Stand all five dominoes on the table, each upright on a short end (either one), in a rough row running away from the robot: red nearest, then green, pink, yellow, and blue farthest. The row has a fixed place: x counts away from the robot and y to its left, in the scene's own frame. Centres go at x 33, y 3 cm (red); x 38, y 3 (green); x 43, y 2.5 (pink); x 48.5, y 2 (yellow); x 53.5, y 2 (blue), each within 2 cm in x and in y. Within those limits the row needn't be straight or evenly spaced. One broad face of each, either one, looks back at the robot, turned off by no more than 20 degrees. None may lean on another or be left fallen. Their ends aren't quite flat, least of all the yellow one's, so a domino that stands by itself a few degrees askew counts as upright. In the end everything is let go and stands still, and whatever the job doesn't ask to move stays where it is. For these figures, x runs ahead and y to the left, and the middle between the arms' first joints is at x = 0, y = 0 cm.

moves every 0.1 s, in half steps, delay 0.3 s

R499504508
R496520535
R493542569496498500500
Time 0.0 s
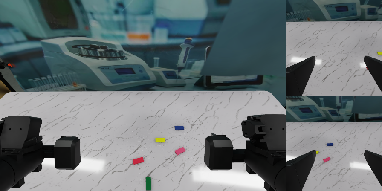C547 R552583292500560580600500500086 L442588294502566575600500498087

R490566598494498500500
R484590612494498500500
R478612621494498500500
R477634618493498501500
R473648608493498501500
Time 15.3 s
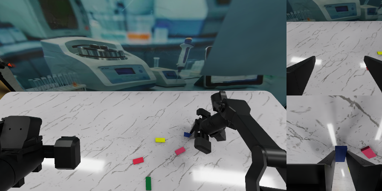C547 R550647328462591514473503404017 L442588294502566575600500498087

R446490547549446460500
R439482548553444457500
R436474545553446457500
R434468538552450459500
R439464531547456461500
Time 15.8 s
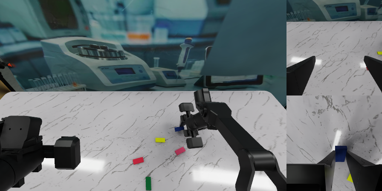C547 R538647338478591536522541411017 L442588294502566575600500498087

R449464524540466467500
R460472514530476476500
R475482507518486484500
R490494502508494492500
R499496502
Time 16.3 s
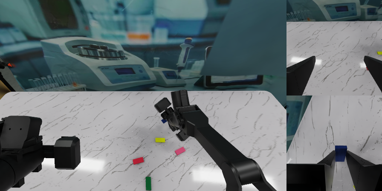C547 R523639345486577562564555446017 L442588294502566575600500498087

hold
hold
hold
hold
R496500500501498498500
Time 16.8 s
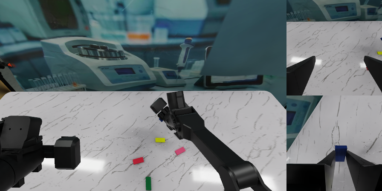C547 R522638346487576564567554449017 L442588294502566575600500498087

R484506502506492490500
R468512504516482478500
R449518503524474469500
R442520500529470462500
R433520494531470457500
R430516486533470453500
R430512480533472453500
R435510473531474457500
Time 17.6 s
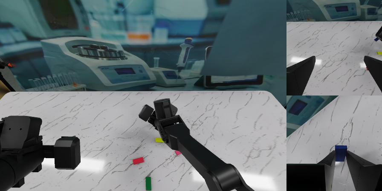C547 R509642345490565576588541477017 L442588294502566575600500498087

R444508468528478460500
R457506469525484467500
R470502474519488475500
R483502484511494485500
R492502492503498493500
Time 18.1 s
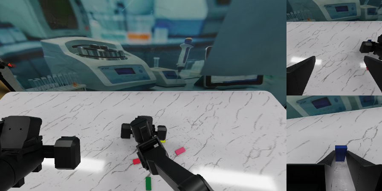C547 R494645339492546588600508505017 L442588294502566575600500498087

hold
hold
hold
hold
hold
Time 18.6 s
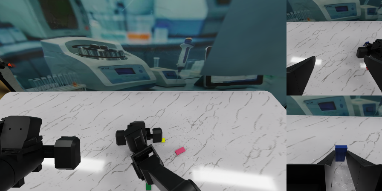C547 R492645337492542590600501508016 L442588294502566575600500498087

R500510500
R500518500
R500518500
R500514500
R499510502
R502508501
R500504500
R500504500
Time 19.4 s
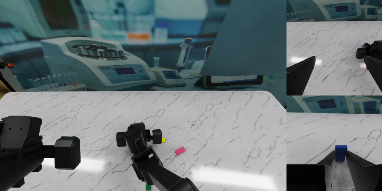C547 R492648337492543590600501508016 L442588294502566575600500498087

R500504500500500500514
R500504500
R501504498500500500496
R500500500500500500487
hold
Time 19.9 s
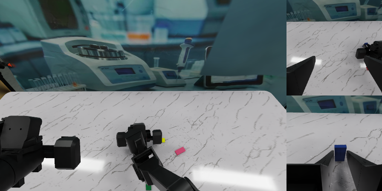C547 R492649337492542590600501508033 L442588294502566575600500498087

R500498500500500500505
R500498500500500500513
R500500500500500500512
R500494500500500500507
R500488500
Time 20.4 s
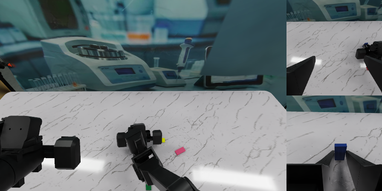C547 R492649337492543590600501508028 L442588294502566575600500498087

R498478499500500500505
R499472502
R497482501
R499480502
R498476499
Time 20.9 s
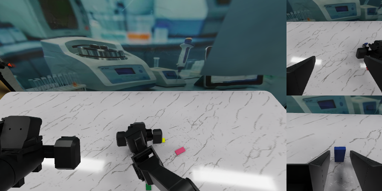C547 R492646337492543590600501508036 L442588294502566575600500498087

R500478500
R500480500
R500478500
R500482500
R500480500
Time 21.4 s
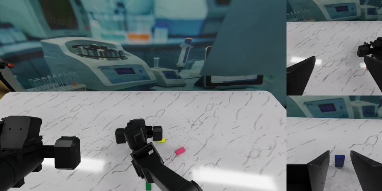C547 R492641337492543590600501508036 L442588294502566575600500498087

R501478498
R501482498
R500480500
R501476498
R501480498
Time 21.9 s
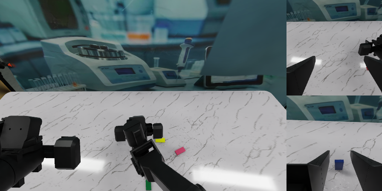C547 R492635337492543590600501508036 L442588294502566575600500498087

R499482497
R501478498
R501480498
R500492500
hold
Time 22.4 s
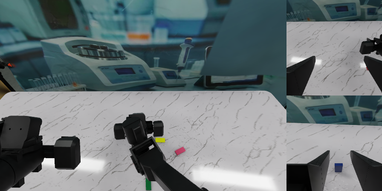C547 R492631337492543590600501508036 L442588294502566575600500498087

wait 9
R503504503495502507500
R508514508488504512500
R508520512482506516500
R510526513476508520500
R516530513471510527500
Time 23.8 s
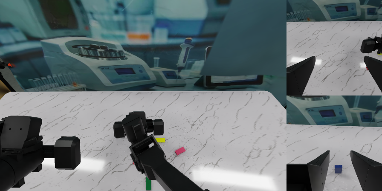C547 R493630338492545589600505506036 L442588294502566575600500498087

R520534510467514532500
R525536508462520534500
R529534503459524535500
R531532498456530538500
R534528490453534539500
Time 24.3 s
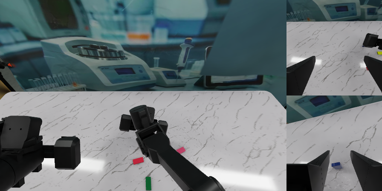C547 R497637341489564576596528490036 L442588294502566575600500498087

R535524484451538540500
R535520478448542541500
R536514472449544539500
R538508466449548535500
R534502464449548533500
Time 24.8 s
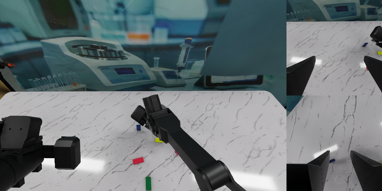C547 R506644338484586549572544447036 L442588294502566575600500498087

R531496463451548529500
R528492464452548528500
R525488465456546523500
R522484468461540521500
R518486473467534517500
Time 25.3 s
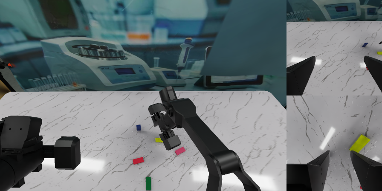C547 R514643330473595519530526408036 L442588294502566575600500498087

R514488478473528513500
R510492482479522509500
R504494491487512505500
R502498496495504502500
hold
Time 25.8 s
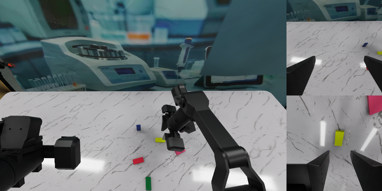C547 R519640324464593502500502400036 L442588294502566575600500498087

hold
hold
hold
hold
hold
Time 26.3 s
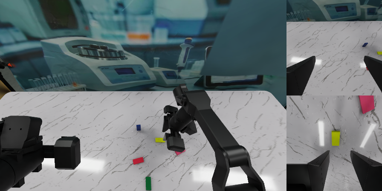C547 R519640323463593500498500400036 L442588294502566575600500498087

hold
R499508502
R496516505501500503500
R498522506
R498524504498500504500
R498522504
R498524504500500504500
R498524504
R498524504
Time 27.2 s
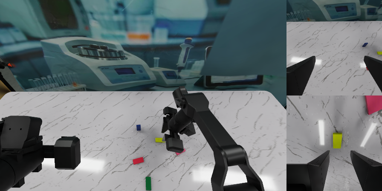C547 R518644324461592501497500400036 L442588294502566575600500498087

R501522503499500502500
R499524502498500504500
R499520502
R499516502
R501514498
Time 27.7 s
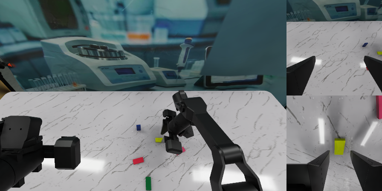C547 R518650325459591501498500400036 L442588294502566575600500498087

R502512501
R500510500
R500504500
R501504498500500500491
R498504499500500500491
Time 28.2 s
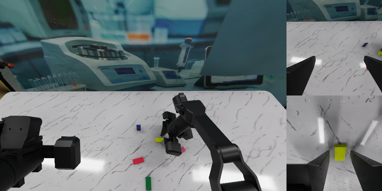C547 R518653325458591501498500400036 L442588294502566575600500498087

R500500500500500500487
R501500498498500499495
R500500500500500500489
R500500500500500500494
R500502500500500500495
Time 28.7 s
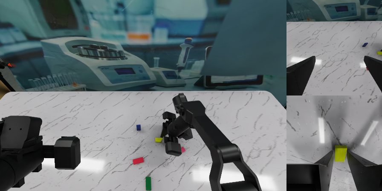C547 R518653325458591501498500400018 L442588294502566575600500498087

R500500500
R501496498
R500490500
R499482502500500500506
R499476502
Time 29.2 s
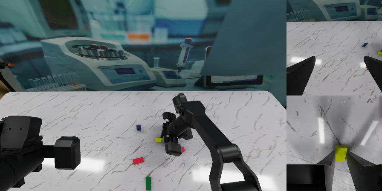C547 R518653325458591501498500400017 L442588294502566575600500498087

R500472500
R502472501
R500470500
R500470500
R499470497
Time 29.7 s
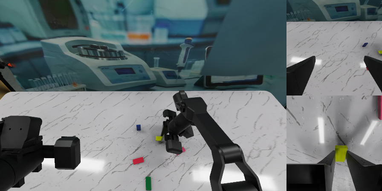C547 R518648325458591501498500400017 L442588294502566575600500498087

R501470498
R500484500
R500494500
hold
hold
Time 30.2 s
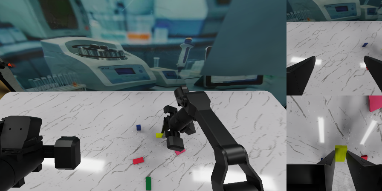C547 R518641325458591501498500400017 L442588294502566575600500498087

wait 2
R499502502503498499500
R496502505508494497500
R491506507514486493500
R486510512522478490500
R482512516530470486500
R479512519535464484500
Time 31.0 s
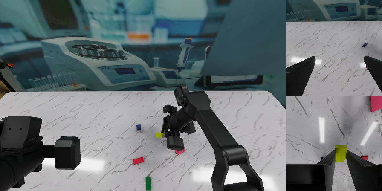C547 R517642326460592503502504400017 L442588294502566575600500498087

R474510520539460479500
R472510521542456476500
R469508522546452473500
R466504520548450472500
R463498517550452469500
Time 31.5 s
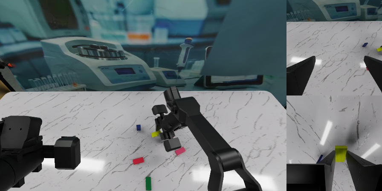C547 R511645329470593520536530412017 L442588294502566575600500498087

R464492513551452467500
R464488509551454465500
R466482503551456465500
R465478496550460464500
R469474491547464461500
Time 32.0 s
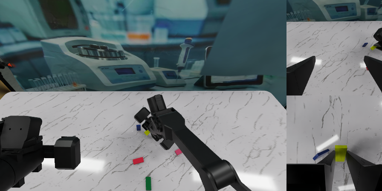C547 R502644333480585548577544454017 L442588294502566575600500498087

R472472488546470463500
R476470484542474466500
R480470481537478468500
R485470479534482471500
R488474478530484474500
